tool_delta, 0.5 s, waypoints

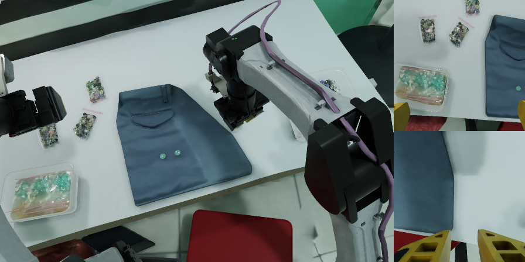R 29 620 339, 0 100 -1, 86 0 51, 23. L -359 421 259, -16 88 44, 95 1 32, 94. Camera 725, -11 88 45, 99 12 0

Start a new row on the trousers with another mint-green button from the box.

R444670482500501529501 L500500500
